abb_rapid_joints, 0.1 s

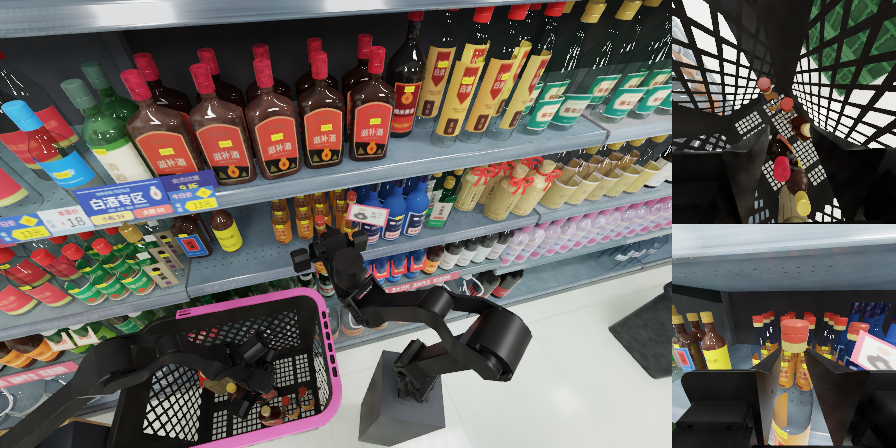R joints -36 78 20 58 24 0, 346 -248 199, 98 18 0, 18 -98 0, 22. L joints 9 159 80 4 22 52, 110 -29 -232, -25 -39 -89, -84 54 1, 46. Camera -104 -198 736, 64 -13 -75, -20 -98 0
T_ROB_R: MoveAbsJ [-35.5,77.7,19.9,57.9,24.1,0.1], vmax, fine, tool0;
T_ROB_R: g_MoveTo 22.1;
T_ROB_L: MoveAbsJ [9.3,158.7,80.4,4.3,22.3,52.3], vmax, fine, tool0;
T_ROB_L: g_MoveTo 46.4;

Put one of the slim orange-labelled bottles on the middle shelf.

T_ROB_R: g_MoveTo 0.2;
T_ROB_L: MoveAbsJ [8.3,166.0,87.1,5.1,22.2,52.0], vmax, fine, tool0;
T_ROB_L: g_MoveTo 45.8;
